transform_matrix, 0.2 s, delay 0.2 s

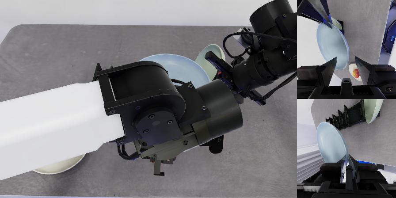R 287 -122 241, 17 57 -81, -20 -78 -59, 5. L 220 -17 250, 62 -2 -78, -78 6 -62, 56. Camera -21 0 622, 61 1 -79, 2 -100 0
right matrix: 0.966 -0.197 0.168 0.287 -0.258 -0.781 0.568 -0.122 0.019 -0.592 -0.805 0.241; gripper: 0.005
left matrix: -0.055 -0.781 0.623 0.220 -0.998 0.058 -0.016 -0.017 -0.024 -0.622 -0.782 0.250; gripper: 0.056

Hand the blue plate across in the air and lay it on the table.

right matrix: 0.965 -0.203 0.164 0.287 -0.261 -0.769 0.584 -0.119 0.008 -0.607 -0.795 0.243; gripper: 0.000
left matrix: -0.064 -0.792 0.608 0.215 -0.998 0.059 -0.027 -0.021 -0.014 -0.608 -0.794 0.250; gripper: 0.060
